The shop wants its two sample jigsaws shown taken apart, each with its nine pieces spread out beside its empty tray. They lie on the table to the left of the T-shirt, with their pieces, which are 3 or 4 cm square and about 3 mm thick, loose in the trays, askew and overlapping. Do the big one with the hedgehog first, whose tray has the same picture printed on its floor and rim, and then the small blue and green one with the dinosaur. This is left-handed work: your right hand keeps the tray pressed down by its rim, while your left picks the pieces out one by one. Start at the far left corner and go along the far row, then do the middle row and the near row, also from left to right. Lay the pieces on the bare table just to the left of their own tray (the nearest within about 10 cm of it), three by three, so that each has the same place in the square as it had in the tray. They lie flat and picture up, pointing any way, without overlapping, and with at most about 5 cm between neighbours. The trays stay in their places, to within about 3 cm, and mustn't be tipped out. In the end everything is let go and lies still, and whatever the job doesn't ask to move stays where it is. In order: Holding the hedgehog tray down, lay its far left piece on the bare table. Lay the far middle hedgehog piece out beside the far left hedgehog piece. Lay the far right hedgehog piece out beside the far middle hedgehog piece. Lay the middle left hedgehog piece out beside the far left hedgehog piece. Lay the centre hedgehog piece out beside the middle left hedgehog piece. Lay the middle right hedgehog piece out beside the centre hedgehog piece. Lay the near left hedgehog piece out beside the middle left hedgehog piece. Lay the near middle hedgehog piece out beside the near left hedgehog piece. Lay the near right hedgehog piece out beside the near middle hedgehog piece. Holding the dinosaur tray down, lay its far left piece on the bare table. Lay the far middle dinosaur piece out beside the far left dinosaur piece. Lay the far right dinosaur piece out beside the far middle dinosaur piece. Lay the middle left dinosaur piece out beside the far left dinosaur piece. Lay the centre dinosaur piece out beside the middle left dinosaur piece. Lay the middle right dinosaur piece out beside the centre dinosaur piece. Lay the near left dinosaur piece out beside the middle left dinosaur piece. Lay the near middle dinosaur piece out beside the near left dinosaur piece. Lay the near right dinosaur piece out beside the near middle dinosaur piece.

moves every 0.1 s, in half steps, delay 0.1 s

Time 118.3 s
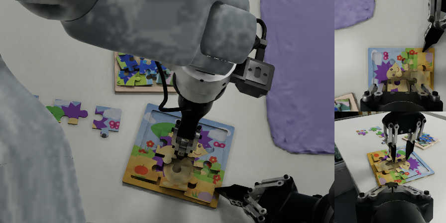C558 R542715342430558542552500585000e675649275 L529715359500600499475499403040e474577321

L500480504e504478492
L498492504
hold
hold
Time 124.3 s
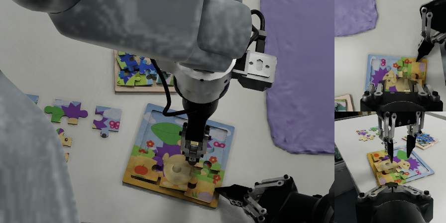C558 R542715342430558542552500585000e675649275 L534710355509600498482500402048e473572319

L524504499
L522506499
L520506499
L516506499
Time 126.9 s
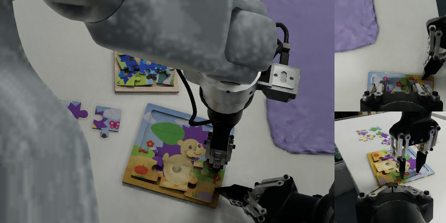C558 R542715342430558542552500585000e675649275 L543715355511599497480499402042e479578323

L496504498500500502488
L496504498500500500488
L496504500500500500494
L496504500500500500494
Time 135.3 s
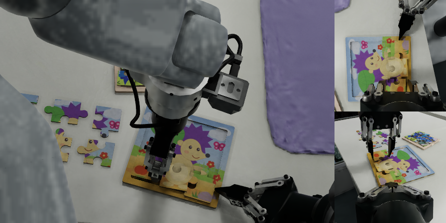C558 R542715342430558542552500585000e675649275 L519714349499600494472494404048e472570317

L498510502
L496506502
L496504502502500502494
L496504502502500502494
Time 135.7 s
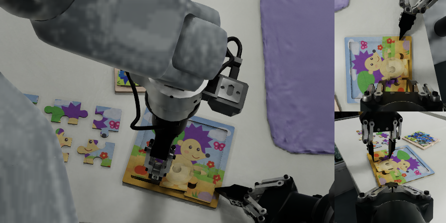C558 R542715342430558542552500585000e675649275 L519715349499600494472494404047e472571318

L496502500500500502488e494506502
L494502498498500502488e492506500
L496502496498500500488
L496500498500500500488
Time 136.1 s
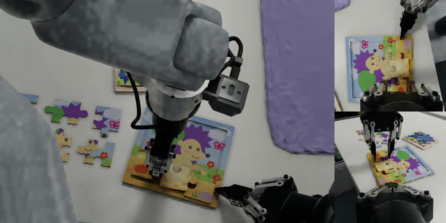C558 R542715342430558542552500585000e675649275 L519715350498600494472494404039e472572318

L496496498500500500494
L496490498500500500494
L498482500500500500494
L498474504500500500504
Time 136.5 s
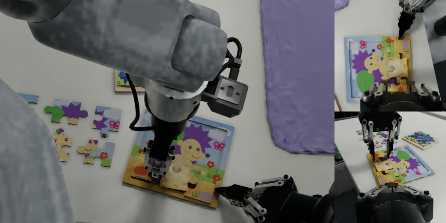C558 R542715342430558542552500585000e675649275 L519714349499600494472494404039e471571318

L500480506
L502488506
L504494502
L504494504
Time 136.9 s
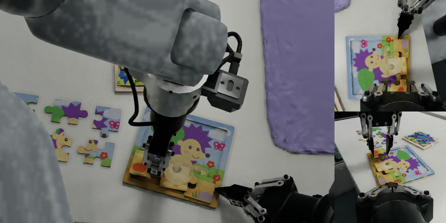C558 R542715342430558542552500585000e675649275 L519712349498600494472493404039e471569317

L502494504
L502494504
L502496504
hold
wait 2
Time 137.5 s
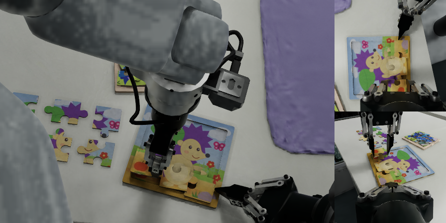C558 R542715342430558542552500585000e675649275 L519711349499600494472494404039e470569316

L472494496500498502500
L446488493502496502500
L427492488502494502500
L425498484500494502500
L429500484500492502500
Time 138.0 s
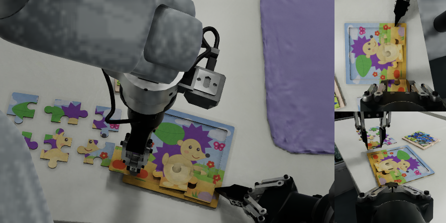C558 R542715342430558542552500585000e675649275 L509710348498600495475495403039e464567312

L429500486500492502500
L427500486500494502500
L429502486500494502500
L429502486500494500500
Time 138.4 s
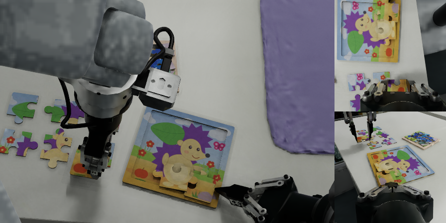C558 R542715342430558542552500585000e675649275 L495709346497600496480495402039e456565307

L427504486500494500500
L429504486500492502500e471492472
L433508486500492502500
L437508489502494502500
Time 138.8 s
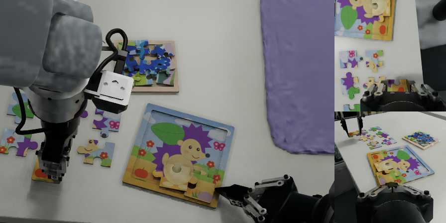C558 R542715342430558542552500585000e675649275 L481710344497600496484495401039e449564301

L443508489
L460506490500496500500
L468510492
L472510494
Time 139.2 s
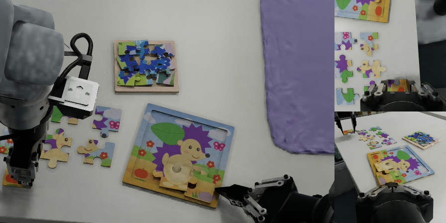C558 R542715342430558542552500585000e675649275 L471711342496600496487496401039e445564297

L474510497
L480508497
L482508497
L486512495
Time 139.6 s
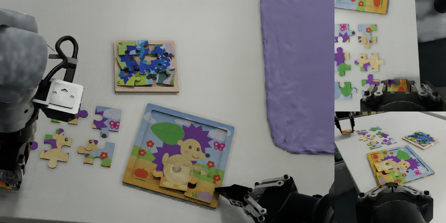C558 R542715342430558542552500585000e675649275 L467713342496600497487496401039e443565296

L488514495
L490516495
L494512496498500502514
L496508496500500502508
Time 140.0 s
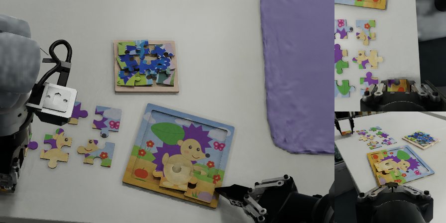C558 R542715342430558542552500585000e675649275 L465715342496600497487496401041e443566296

L498504498500500500505e492506498
L500502496e492506498
hold
hold
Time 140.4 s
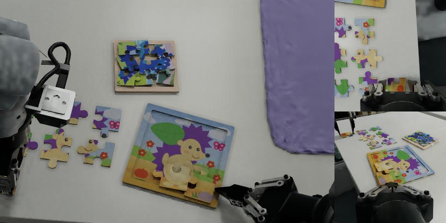C558 R542715342430558542552500585000e675649275 L465715341496600497487496401048e442566296

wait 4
L506490500
L512478501
L540470506
L564470507500502500500
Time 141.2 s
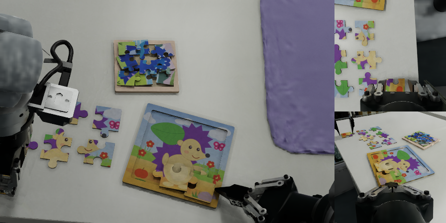C558 R542715342430558542552500585000e675649275 L467713341496600496488495401048e443565296

L556478505
L554486505500504498500
L564492505
L578492506498504498500
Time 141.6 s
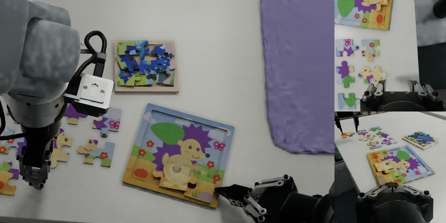C558 R542715342430558542552500585000e675649275 L478709342496600496487495401048e447563298

L554496503
L552498505
L562500505500502500500
L580498506500506498500
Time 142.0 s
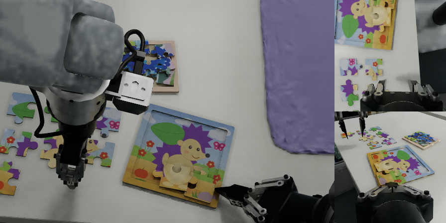C558 R542715342430558542552500585000e675649275 L490709343496600495486494401048e453564303

L554500505
L552500507e547492523
L562502507500502498500e557492527
L572502508
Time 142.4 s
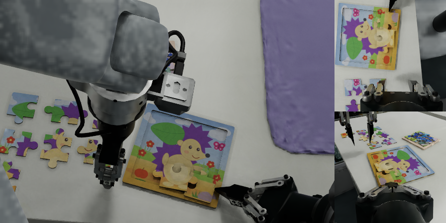C558 R542715342430558542552500585000e675649275 L503709343498600495484494402048e460564308

L550500507
L552502507500504500500
L556504507
L562504505
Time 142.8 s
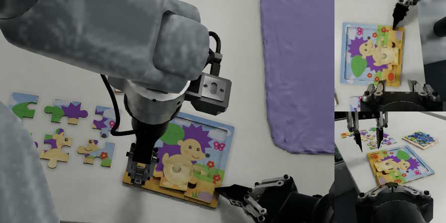C558 R542715342430558542552500585000e675649275 L514709345498600495482494402048e468565313

L550502505500502498500
L534500506
L526502503e526500507
L524506503e528500510
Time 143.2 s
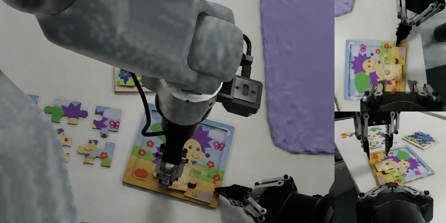C558 R542715342430558542552500585000e675649275 L523710345498600494481494402048e474566316

L520506503
L514506505
L516504503
L516504503
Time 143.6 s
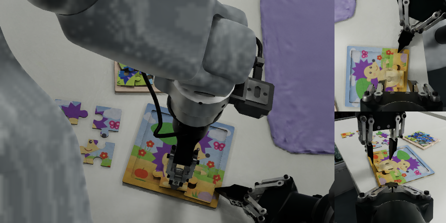C558 R542715342430558542552500585000e675649275 L526711345498600494481494402048e477567318

L518502503
L516502503
L510502503
hold
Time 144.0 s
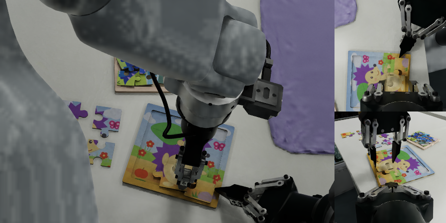C558 R542715342430558542552500585000e675649275 L529711346498600494481494402048e479568319

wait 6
L496504500
L494508502498498500500
L494512500
L494512502
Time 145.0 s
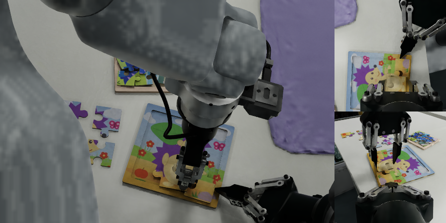C558 R542715342430558542552500585000e675649275 L529712346499600494481494402048e479569319

L496512500
L496512500
L496510500
L496508500
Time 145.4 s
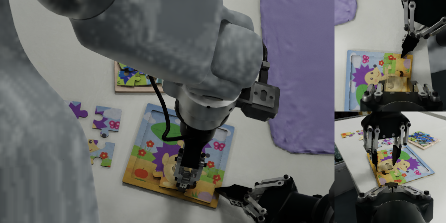C558 R542715342430558542552500585000e675649275 L529714346499600494482494402048e479570320

L496504500500500500494
L496502500500500500494
L496502498500500500488
L496502500500500500488
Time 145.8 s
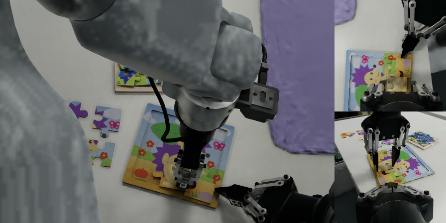C558 R542715342430558542552500585000e675649275 L529715346499600493482493402042e479571320

L498502502500500500488
L496502500500500500488
L496502500500500500494
L496502500500500500494
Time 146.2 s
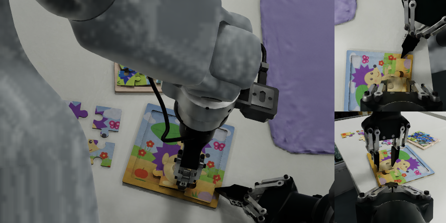C558 R542715342430558542552500585000e675649275 L529715346499600494481494402039e479571320

L496502500500500500494
L496500500500500500504
hold
L498500500
L498494500
L498490500
L498480498
L502474500
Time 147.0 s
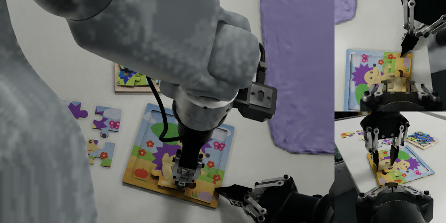C558 R542715342430558542552500585000e675649275 L528714346499600494481494402040e479570320

L504480502
L506490502
L506494498
L506494498
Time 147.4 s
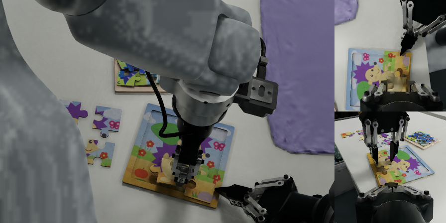C558 R542715342430558542552500585000e675649275 L527712346499600494482494402040e478568318

L506494500
L504496502
hold
hold
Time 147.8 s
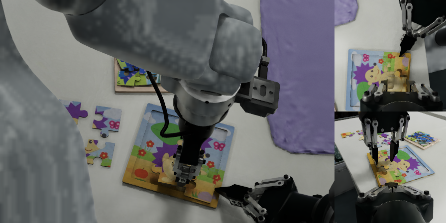C558 R542715342430558542552500585000e675649275 L528711346499600494481494402040e478568318

L472494496502498502500
L442488493
L450492493
L448498491502498502500
L439500487502496502500
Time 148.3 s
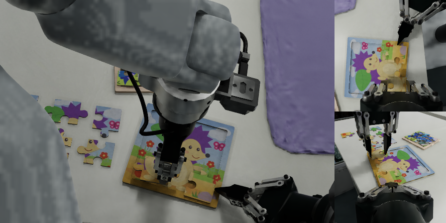C558 R542715342430558542552500585000e675649275 L520709345498600495483495402040e473565315

L419500486502494504500
L451502489
L453502489
L439502489502498502500e485480479
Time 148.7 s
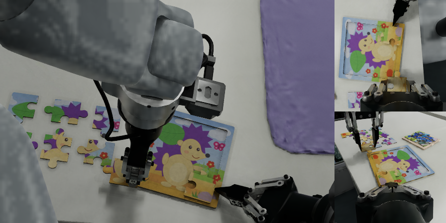C558 R542715342430558542552500585000e675649275 L509709344497600497485496401040e466563311

L419502488502494504500e479476475
L449502489
L450506491502496502500
L444508491
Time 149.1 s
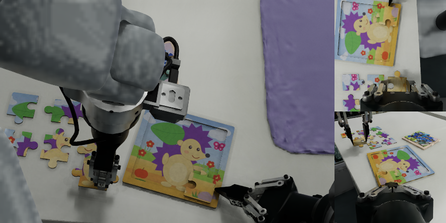C558 R542715342430558542552500585000e675649275 L498709342496600498487497401040e463560307

L435510486500496502500e485490483
L451506489e497488490
L460508492
L466512494502498502500
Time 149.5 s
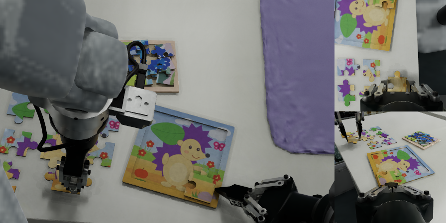C558 R542715342430558542552500585000e675649275 L488711341495600499489498401040e460559305

L472512494
L476510491
L480510493
L486508493
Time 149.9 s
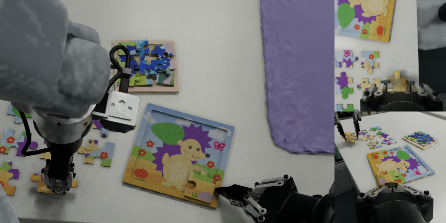C558 R542715342430558542552500585000e675649275 L483712340495600500490499401040e458559304

L490512495
L492514496e508504508
L490518495e507506510
L490514495
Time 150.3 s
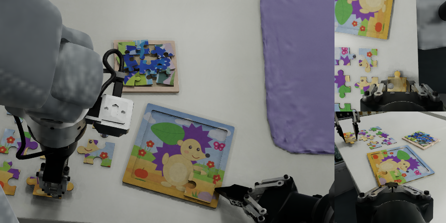C558 R542715342430558542552500586000e675649275 L482714340495600500490499401040e458560304

L492508496498500502514
L496504498500500500508
L496504498500500500505
L496504496
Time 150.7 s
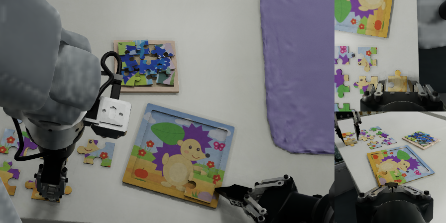C558 R542715342430558542552500586000e675649275 L481715340495600500490499401048e458560305

L498502496
hold
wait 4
L504490500
L510478501
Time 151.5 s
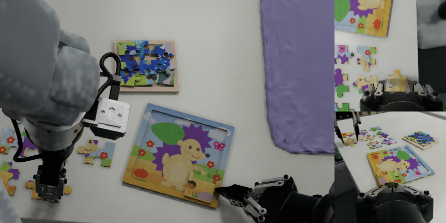C558 R542715342430558542552500586000e675649275 L481715339495600499490499401048e458560305

L536470504500502500500
L560468507500506498500
L576476506498510498500
L576484506498508498500
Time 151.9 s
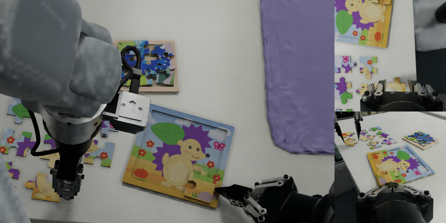C558 R542715342430558542552500586000e675649275 L488710339495600498488497401048e462558305

L578490508500508498500
L576494506498508498500
L580498506498508498500
L578498508500508498500
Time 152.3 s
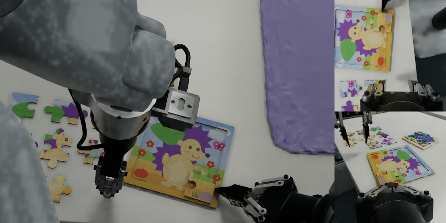C558 R542715342430558542552500586000e675649275 L503709340496600497482496402048e469558309

L578500506498508498500e521520523
L578500506498506498500e519524523
L582502506498506496500
L578502504498508496500
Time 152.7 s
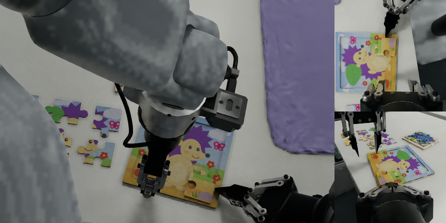C558 R542715342430558542552500586000e675649275 L518709341496600495477495403048e475561314

L568502506500506498500
L556502505500504498500
L548500505500504498500e511520515
L532500504e501520510
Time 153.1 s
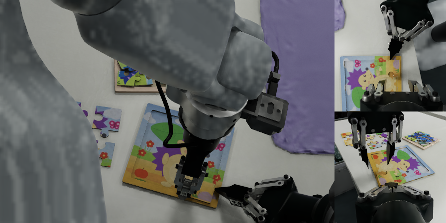C558 R542715342430558542552500586000e675649275 L530710341497600495473494404048e482564317

L530502504498502498500
L524504503
L524504505
L520502503
